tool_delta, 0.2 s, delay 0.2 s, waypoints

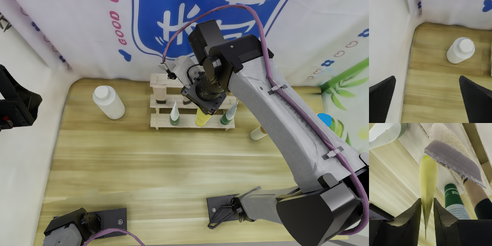R 92 502 211, -17 98 12, 56 0 83, 16. L -310 348 157, -8 55 83, 99 -1 10, 87. Camera 663, 6 95 31, 100 -6 0

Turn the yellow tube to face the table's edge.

R511505484505503463484 L500500500
